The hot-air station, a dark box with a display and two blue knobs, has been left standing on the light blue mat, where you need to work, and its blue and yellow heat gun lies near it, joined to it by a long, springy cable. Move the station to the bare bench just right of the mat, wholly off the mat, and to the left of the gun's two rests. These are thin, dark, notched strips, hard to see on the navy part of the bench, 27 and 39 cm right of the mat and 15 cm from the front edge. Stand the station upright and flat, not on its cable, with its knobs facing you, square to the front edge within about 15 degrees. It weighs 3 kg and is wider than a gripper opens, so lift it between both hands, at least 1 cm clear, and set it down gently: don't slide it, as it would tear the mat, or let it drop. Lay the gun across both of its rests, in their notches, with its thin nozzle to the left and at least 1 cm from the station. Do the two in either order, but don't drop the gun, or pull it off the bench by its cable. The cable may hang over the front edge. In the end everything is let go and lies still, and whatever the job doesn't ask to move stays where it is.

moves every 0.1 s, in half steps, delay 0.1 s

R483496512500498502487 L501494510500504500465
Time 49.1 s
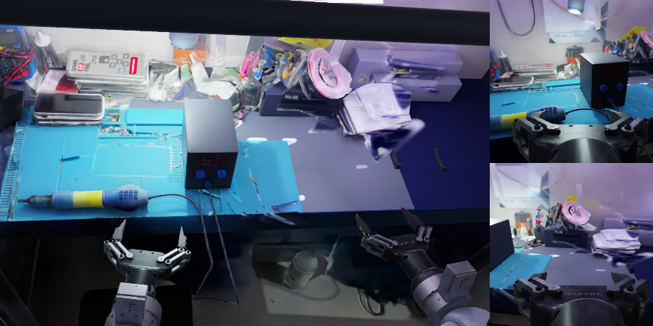C553 R595689371476527593597501524102e636668214 L485692356504529596600504495102e474663194

R465492527498494504487 L502488520500508500464
R450486537500492504491e512534557 L499482528502510500473
R442482542499492506500e515534568 L499484528502512498492
R450488535498492504500 L498488524502510498500
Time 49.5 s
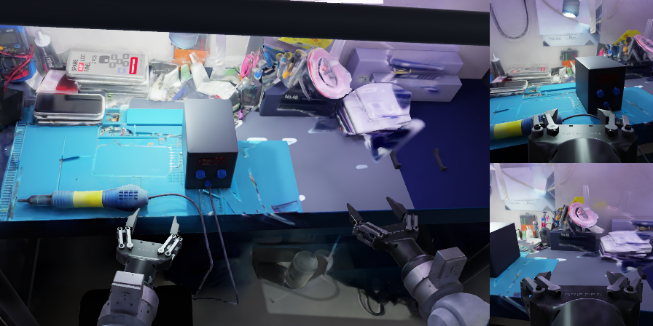C553 R588687376472528592596504528090e637671220 L486689360510528595599503489067e471665197

R450484537500492504500 L498488524500510500500
R446486541498490504500 L501488526500512500500
R439484544497490506500e503530575 L499482530502512500500
R441482544499490508500e506524579 L499488528502512500500
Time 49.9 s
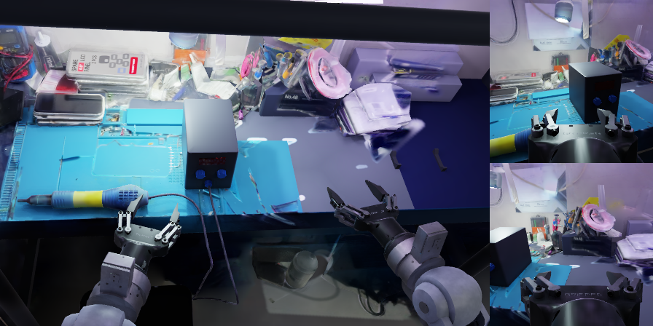C553 R577685384466529590594507534090e636678233 L487686366519527594598502480067e465667203

R442486542497488506500 L499488526502512500500
R442488542498490504500 L499488526500512498500
R439482544497490506500 L501488526500512498500
R437486544497488508500e504510585 L499490526502512500500
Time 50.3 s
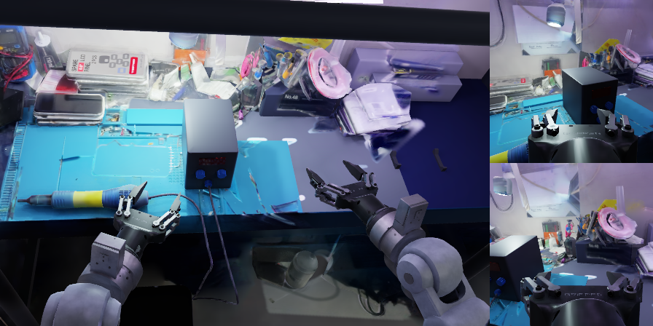C553 R566682392458529586591511540090e636682248 L488683371528526592596501471067e459668210

R441484544497488508500e513504588 L500492524502512500500
R445488545498488504500 L500492522502512498500
R441488544498488504500 L502490522502512498500
R439488544495486506500e498496584 L502492522502512500500
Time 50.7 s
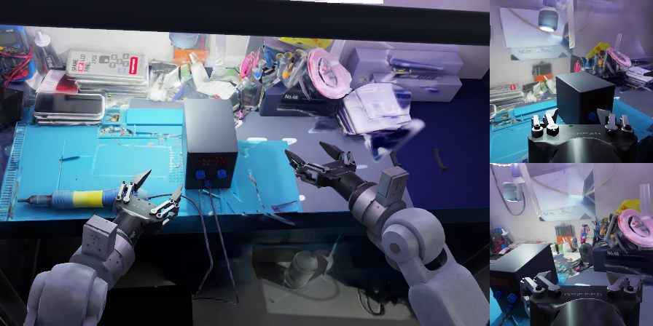C553 R554679401450528582586516547090e635684264 L489681375536525590593501462067e454668216

R440488542495486508500e507490589 L502492522502512498500
R445488547495486506500 L504496520502512498500
R443490545495486506500 L502496520502512498500
R441488544495484508500e500478584 L504496519502514498500
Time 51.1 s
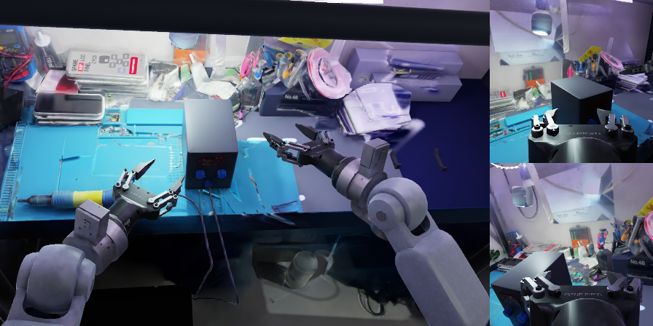C553 R541676409440528575580523555090e634682280 L490680379545523587589500454067e450668223

R440492542493482509500e507470589 L502496518502512500500
R445494545493482505500 L502498518502512500500
R448494543493482507500 L506498517502512498500
R450494537493482509500 L502500516502512498500
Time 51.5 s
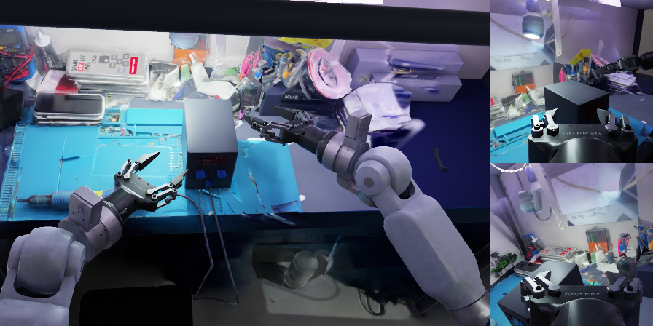C553 R529674417429527565570530564090e633678296 L492678383553521582584501446067e446668229

R461498532493484507500e507460569 L503502512502510498500
R469498527493488505500e518458562 L499502512502506498500
R482502522496488502500 L503502508500506498500
R480504516496488504500 L503500508500508500500
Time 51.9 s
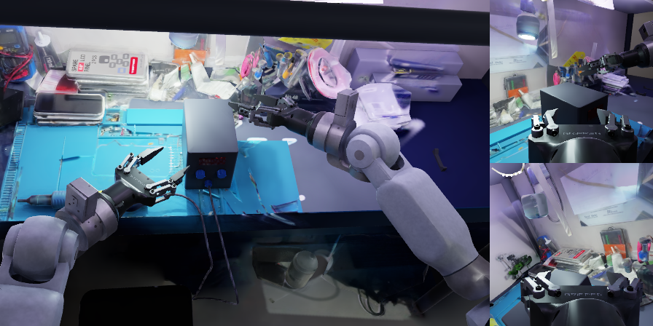C553 R521673422421525555561537570090e632672308 L493679385559519579580500440067e444668234

R484504517496492504500 L501498508502506500500
R485500513496492504500e509472533 L499500508502504498500
R489498507498494502500e517470530 L502502504
R497504510500496500500 L501500506500502500500
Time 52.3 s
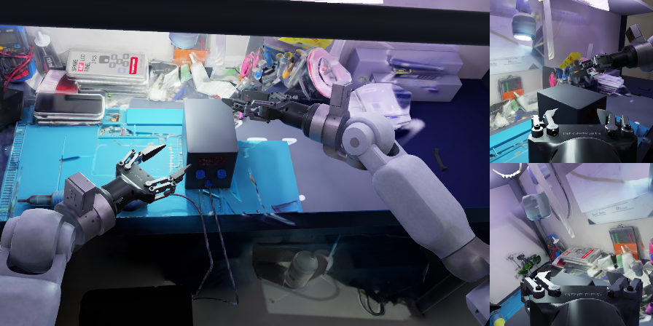C553 R517673424416524549555541573090e632667314 L493679386562518576578501437067e443668237

R491506507498496502500 L505498507
R487504509496494502500 L505500507500504500500
R487498507e504478524 L503502506
R495500506e509482515 L498502504
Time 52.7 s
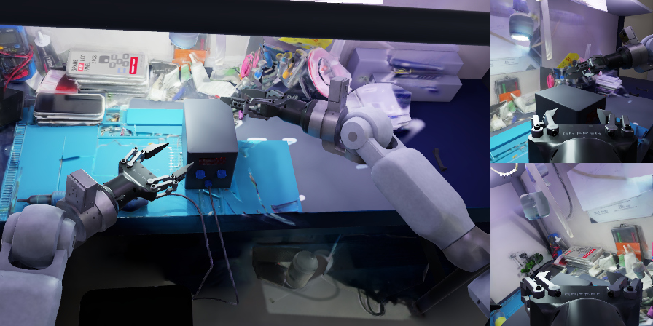C553 R515673426415524546552543574090e632665318 L495678387563518575576500435067e443668239

R502504502
R504504502
hold
hold
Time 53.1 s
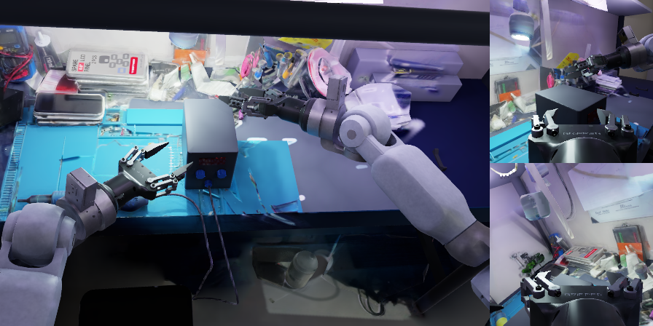C553 R515673426414524546552543574090e633663320 L494679387564518575576500435067e443668240

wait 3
R496504502 L504504504
R494508503 L505508507
R490510501 L509512507
R488508501 L509512507
R488506501e503488512 L507510507
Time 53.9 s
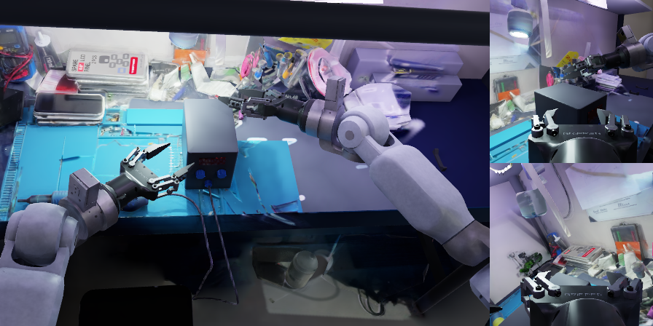C553 R514675427415525546552542574090e633662320 L495680388564518575576501435067e443668241

R488508501e505484515 L507508509
R492512501 L507510509
R494512501 L509510509
R492510503500498500500 L507510509
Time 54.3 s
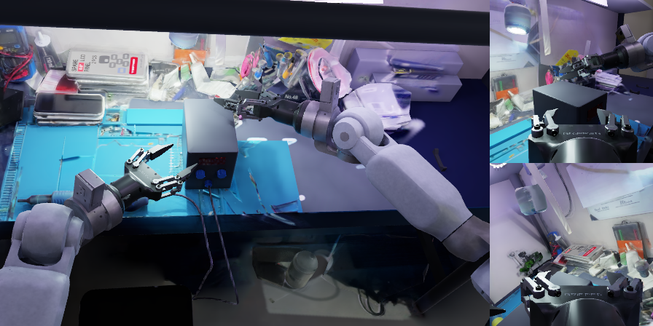C553 R512677427415524546552542574090e633661322 L497682389564518575576501435067e445669242

R488506501 L507508509500498498500
R488508501 L507510509
R488508499 L509510509
R486508499 L509508511
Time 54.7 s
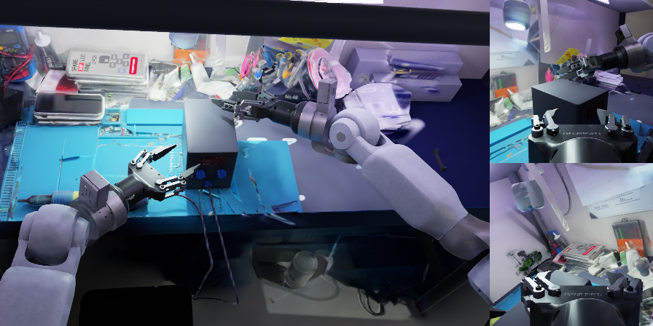C553 R511679428414524545552542574090e631661322 L498684391563518575576500435067e446670243

R486508499e497490510 L509508511502498500500
R488508497e499490510 L509508509
R492510497500498500500 L509508509
R494508497 L509506511
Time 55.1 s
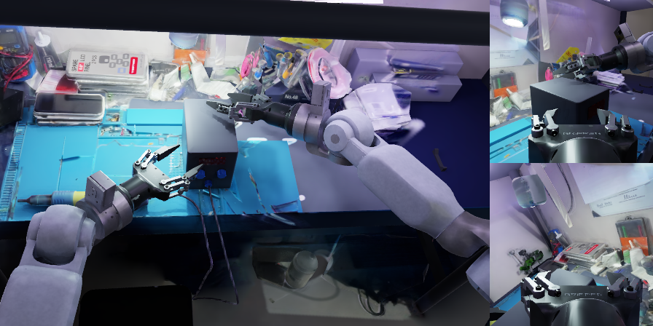C553 R509680428414524545551542575090e631660324 L500686392563517576577501436067e447672244

R488506495 L509506511500498500500
R485504490500498500500 L511506511
R487506491 L509504511
R492504495 L507504509
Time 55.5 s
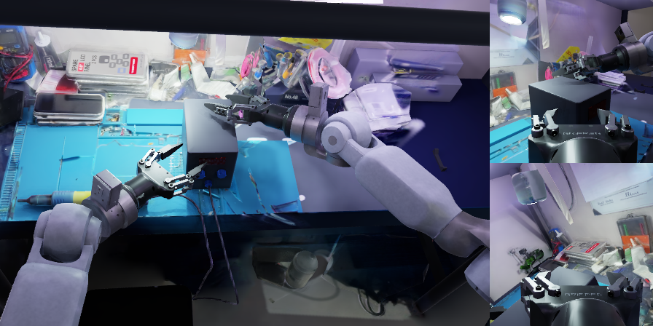C553 R507681427414524544550542575090e630660324 L502687395563517576577501436067e448673246

R494504497 L505502509
R496504498 L505500509
R496502498e503492506 L503500508
R496500496e503492506 L503502508
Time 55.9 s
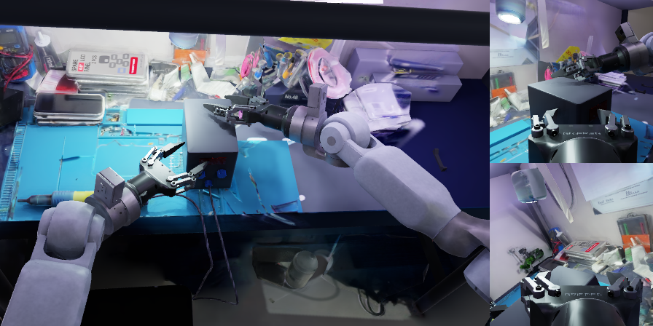C553 R507682427414524544550543575090e630660324 L502687396563517576577501436067e449673247

R500500500 L500500500
R500500500 L500500500
hold
hold
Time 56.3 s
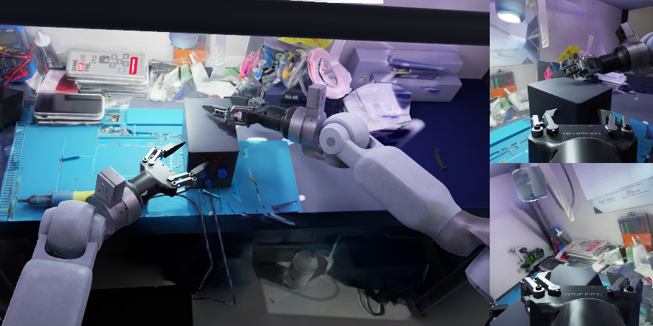C553 R507682427414524544550542575090e630659324 L503687396563517576577501436068e449673247

R495500491 L502498502
R489500487 L502496504
R486502481498496502500 L504494504502500500500
R484506478 L504492504
R486504481498496500500 L504492504
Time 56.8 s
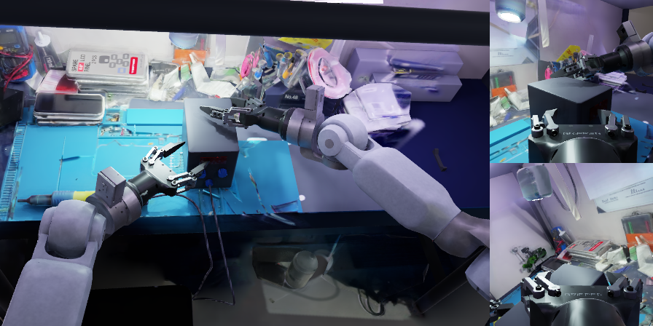C553 R505681425413524544550543576090e630660324 L503688396562518576577501436068e449673247

R488504483 L502492504
R484504478 L503492506
R480504474498494502500 L503490506
R477506470498492502500 L503490506
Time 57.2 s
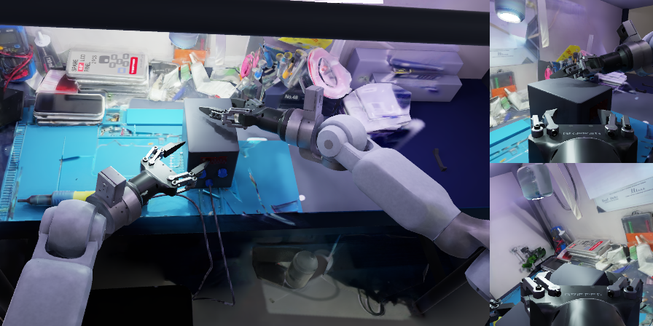C553 R505682425414524544550542575091e630660324 L503688396562518576577501436068e449673247

R473506465498492502500 L503490506
R475506467498492502500 L503490506
R475506467498492502500 L503490506
R475506467496492502500 L503490506
R475506467496492502500 L501490506
R475506467496492502500 L501490506
R475506467496492502500 L503490506
R475506467496492502500 L503490506
R475506467496492502500 L501490506
R475506467496492502500 L501490506
R471504463496490502500 L503488506504500498487
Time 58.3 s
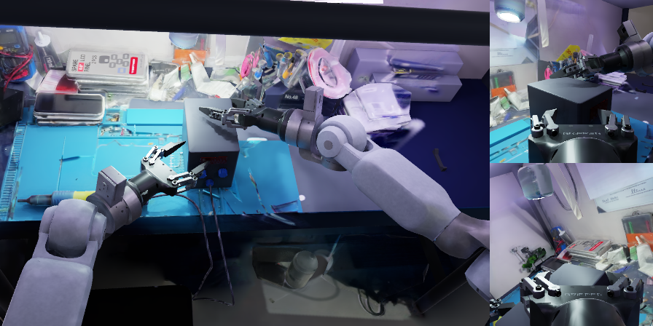C553 R505681425414524544550542575091e630660324 L503688396562518576577501436069e449673248

R468504459496490502500 L503488506504500498487
R464502456496490502500 L501488508504500498489
R461502452496490502500 L503486508502500498489
R457500448496490504500 L503486510502498498490
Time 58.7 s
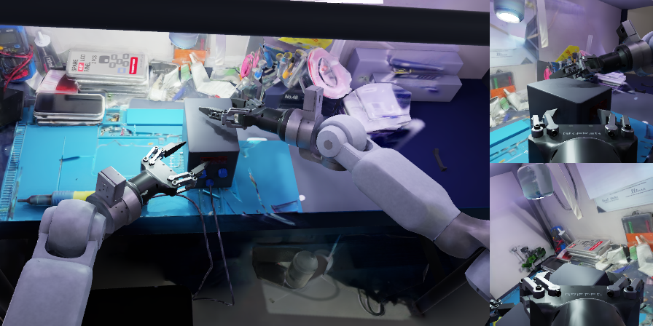C553 R505682425414525544551542575092e630660324 L503688396563517576577501436067e449673248

R457500448496488504500 L503486510
R457500448496488504500 L503486508
R457500448496486504500 L501486508
R457500448496486504500 L501486510
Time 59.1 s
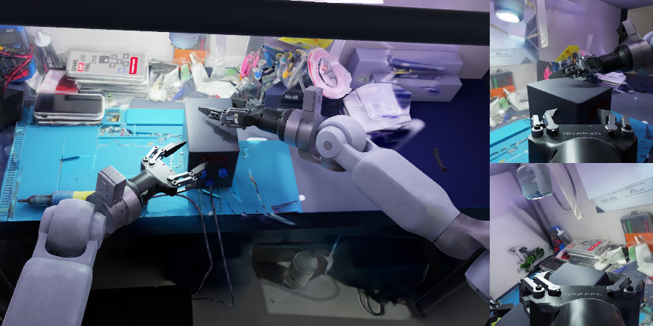C553 R505682425414525545552542575093e630660323 L503688396563518576577501436067e449673248

R457500448496486504500 L503486508
R457500448496486504500 L501486508
R457500448496486504500 L501486510
R457500448496486504500 L503486508
R457500448496486504500 L501486508
R457500448496486504500 L501486510
R457500448496486504500 L503486508
R457500448496486504500 L501486508
R457500448496486504500 L501486510
R451496443495486506500 L505482511
R444492438495486506500 L507478511506498499490
R442490436497484506500 L507472511506498497490
R440486434497484508506 L507466513508500497490
R438482434497482508500 L507462515508500497490
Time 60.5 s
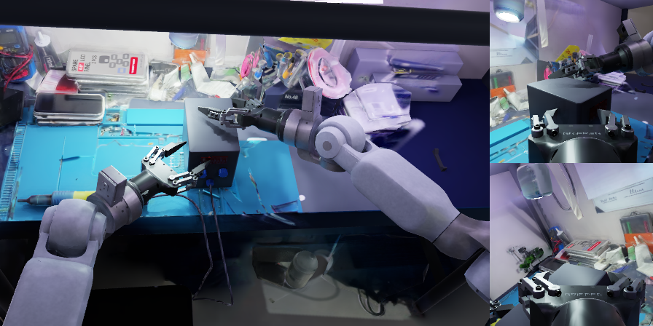C553 R505682425415525546552541575094e630660323 L503688396563518576577501436067e449673248

R436480431497482508500 L507456515510500497490
R436476431497482508500 L507452515510500497490
R436472433497482508500e491496507 L506448517510500497490
R436470433499482510500e491496507 L508444517513500495490
R436466433499482510500 L508438519515500495490
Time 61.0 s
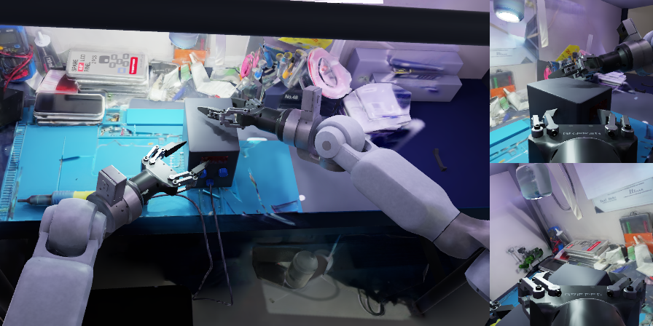C553 R505682425415525546553541574095e630660324 L503688396563518576577501436067e449673248

R436462433499482510500 L508434519515500495490
R436458433499482510500 L508430519515500495490
R436454433499480510500 L508426519515500495490
R436450433499480510500 L508422517515498495490
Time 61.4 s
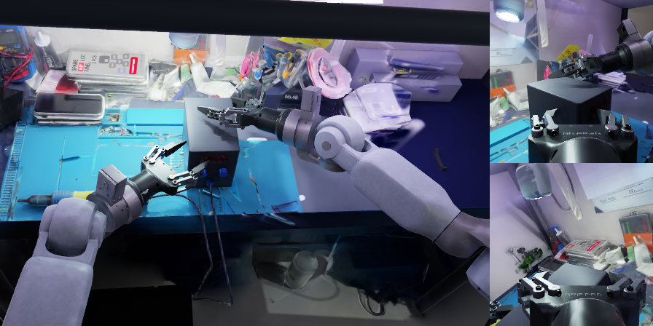C553 R505682425415526546553541574096e631659324 L503688396563518576577501436067e449673248

R436446433501480512500 L508418517515498495490
R436442433501482512500 L506414517517500496490
R434442431501482512500 L506414517517500496490
R434440431501480512500 L506414517517500496490
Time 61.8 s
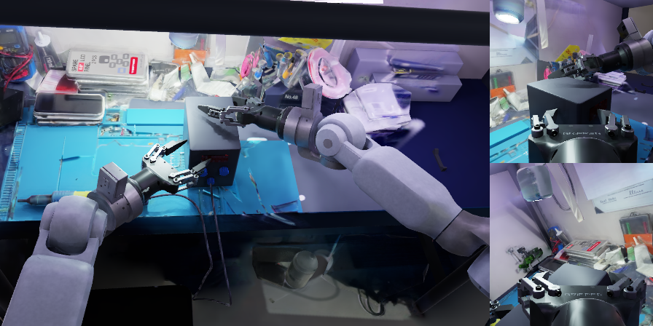C553 R505680425415526546553541574096e631659325 L503686396563519576577500436067e449673248

R436438433501480512500e495490510 L506414517517500494490
R438436436501482512500 L506412517517500494490
R438444436501482512500 L506416517517500496490
R438452436501482512500 L506424517517500496490
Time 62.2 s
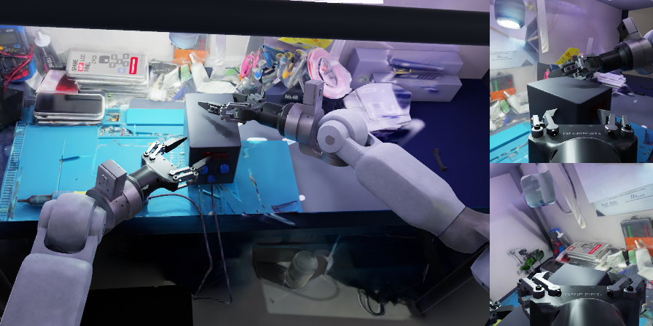C553 R505678425415526546553541574096e632657325 L503684396563519576577500436067e449673248

R438454436501482512500 L506426517517500496490
R438454436501482512500 L506426517517500496490
R438456436501482512500 L506426517517500496490
R438456436501482512500 L506426517517500496490
R438454436501482512500 L506426517517500496490
R438454436501482512500 L506428517517500496490
R438456436501482512500 L506428517517500496490
R438456436501482510500 L506426517517500496490
R438456432501480510500 L510426517517500496490
R437458425499480512500 L512426517517500496490
R443456426499480512500 L518424518517500496490
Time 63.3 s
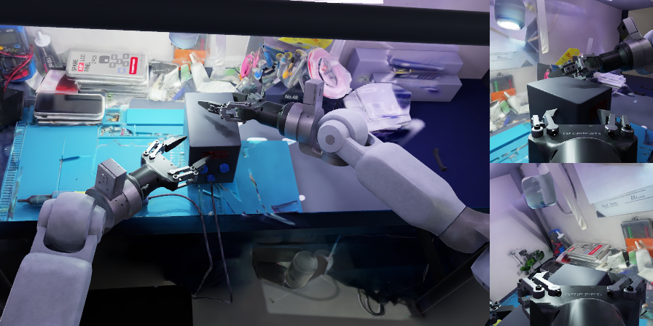C553 R505677425415526546553541574096e632657325 L503683396563519576577500436067e449673248

R449456429501480512500 L522424518517500496490
R453456429501482512500 L526424519517500496490
R455456429499482512500 L528424517517500496490
R455456429499480512500 L530424517517500494490
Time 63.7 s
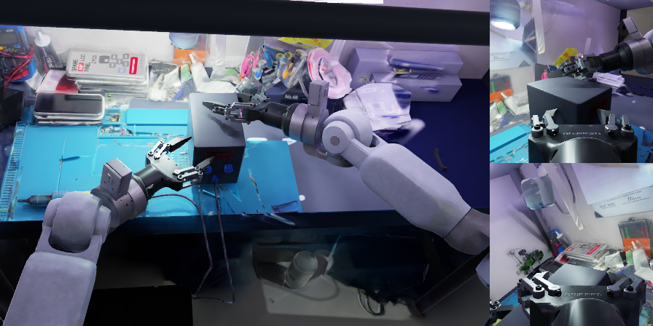C553 R507677425415526547553541574096e634657325 L506683396563519575577501436067e449673249

R455456429499480512500 L528426519517500494490
R453458429501480512500 L526426517517500496490
R453456429501480512500 L526424517517498496490
R453456429499480512500 L526424517517498496490
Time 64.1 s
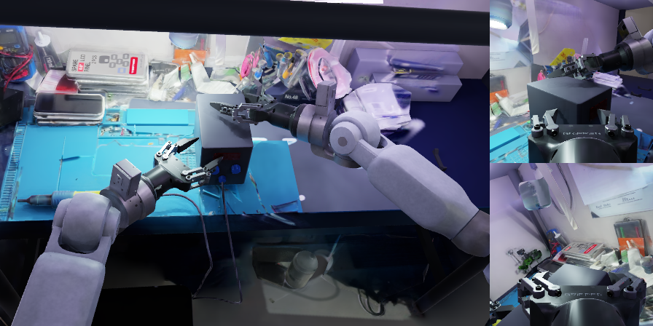C553 R512677425416526547554541574096e637657323 L510683396563519575577500436067e451674249

R455458429499480512500 L528426517517500494490
R455460427499480512500 L526428517517500496490
R453460429499480512500 L525428516517500496490
R453458429501480514500 L525424516517500496490
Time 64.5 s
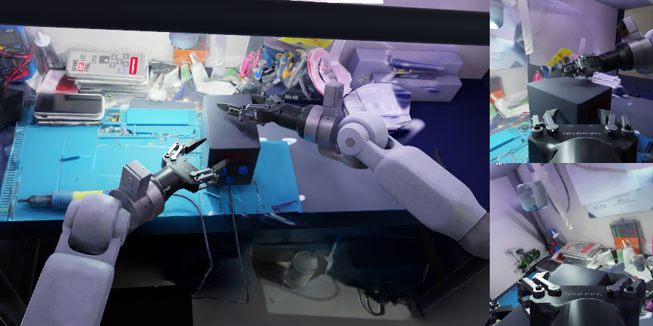C553 R515677425416527547554541573096e640656322 L514683396563519575576500435067e452675249

R453456431501480514500 L524424518517500494490
R455458431499480512500e510494501 L528426519517500494490
R457458431499480512500e510492501 L528424517517498494490
R500500500500500500500 L500500500500500500490
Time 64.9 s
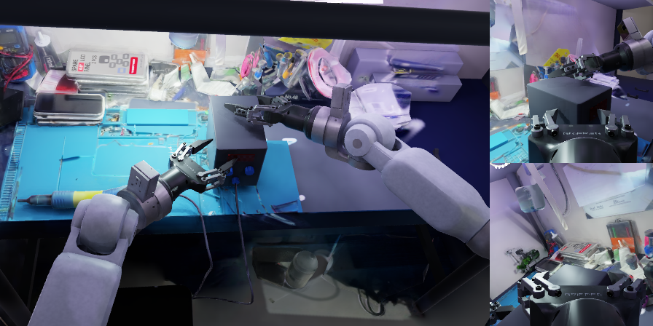C553 R519678425416526548554541573095e642656322 L517684396564519575576500435064e453676249

R500500500500500500500 L500500500500500500500
R484496498 L490496501
R487500493 L488494499502500500504
R487498493 L490496499
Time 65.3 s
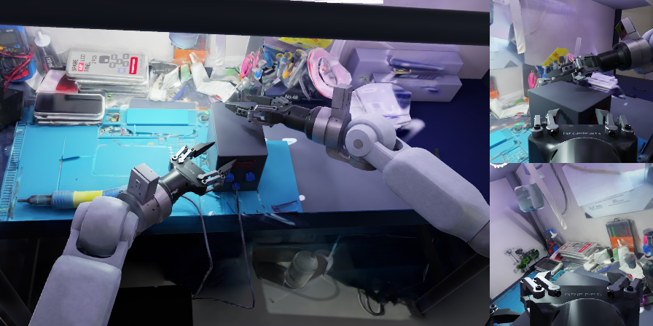C553 R519678425416526548554541573091e643655322 L516684395564519575576500435060e453676249

R489498491 L494498501
R489498491
R489498491
R489498491
R491498491
R491498493
R491498493
R496500500 L499502494
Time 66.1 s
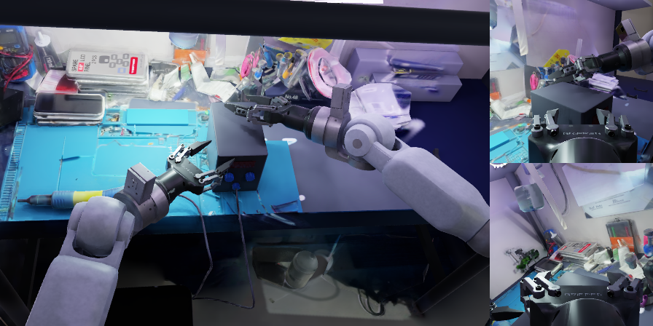C553 R518678425416526548554541573091e642655322 L515683395564518575576501435064e453675248

R503502510500496502500 L495502487500498500500
R513508513 L495504485
R519514516500498502500 L497504490500498500500
R522516518 L497504494500496500500
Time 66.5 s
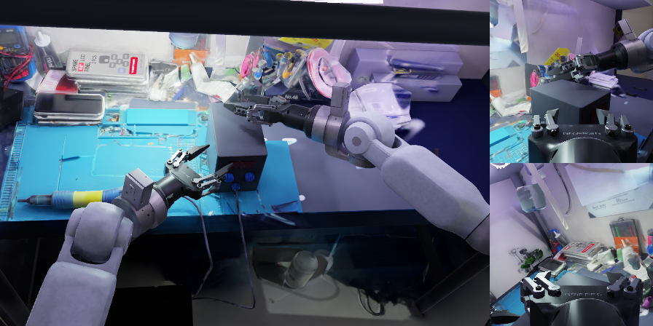C553 R518678425414525544551543575090e642655323 L514684393563518575577500436064e453675246

R524516520500500498500 L497504494
R517508514 L500500496
R517508512 L502502500
R517512508 L502504500
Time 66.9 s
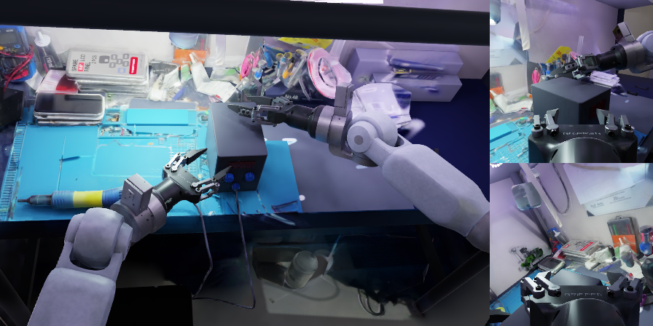C553 R520680426413525543549543575090e642654324 L514686392562519576577500437064e453675244

R521516508500500500500 L504508502502498500500
R521516510 L502510502
R521514512 L504506500
R515508510
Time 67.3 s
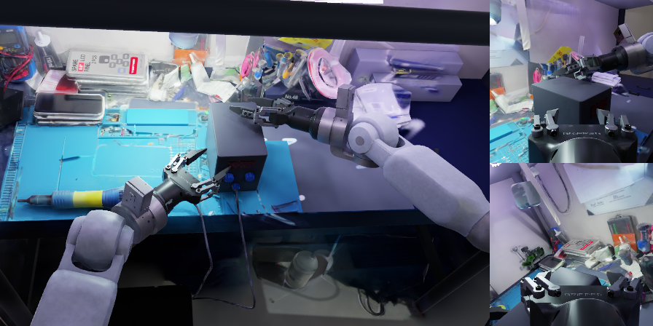C553 R521681426412524542548544576090e642654324 L513686392561518577578501437064e453676244

R513506507
R513506507
R513506509
R509504507
R506502505
